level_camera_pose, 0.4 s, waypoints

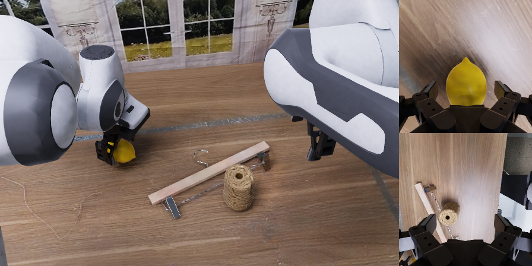R 194 564 462, 0 100 2, 16 2 -99, 85. L -209 845 646, 0 100 -1, -46 -1 -89, 85. Camera 879, 0 77 64, 100 0 0
R548641365500600502516502401085 L448711411500600499454499411085

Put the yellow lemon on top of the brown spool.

L448711412500600499454499411085
